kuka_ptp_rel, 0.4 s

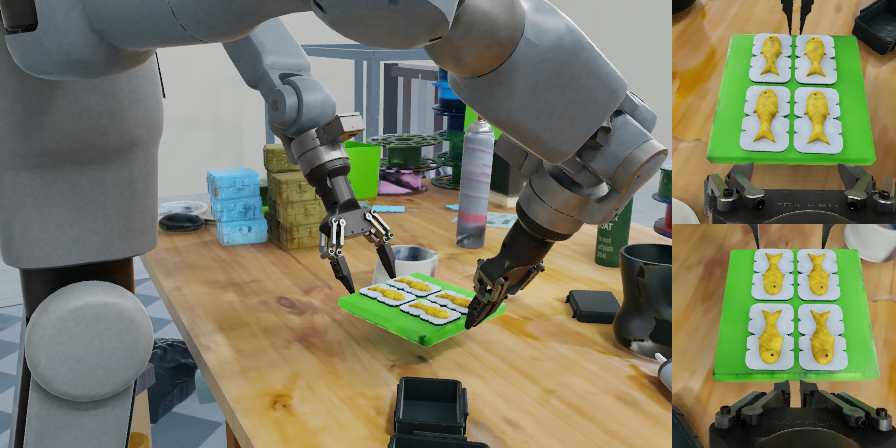R joints -143 -31 90 83 37 8 -66, 444 -249 58, -14 49 -86, 96 27 0, 10. L joints 135 62 -80 -113 -97 22 -7, 393 -75 54, 16 -52 -84, -96 -29 0, 81. Camera -40 -910 413, 39 88 -27, 91 -41 -1

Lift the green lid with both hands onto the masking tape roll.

R: PTP_REL {A1 1.30, A2 -0.33, A3 0.55, A4 0.51, A5 0.73, A6 -1.49, A7 -1.09}
R: GRIP(9.7)
L: PTP_REL {A1 -2.29, A2 -1.53, A3 0.01, A4 -0.76, A5 -0.34, A6 0.96, A7 1.74}
L: GRIP(79.8)
